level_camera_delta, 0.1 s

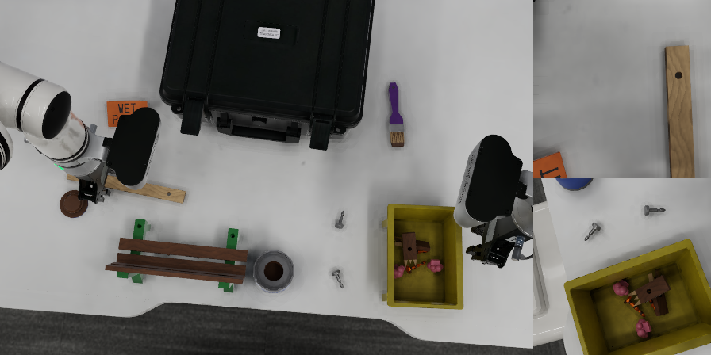R 276 873 126, -15 99 -7, 32 12 94, 25. L -235 962 228, 0 100 0, -20 0 -98, 29. Camera 975, 0 97 23, 100 0 0

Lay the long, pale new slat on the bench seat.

R500500500500500500499 L500500500500500500497
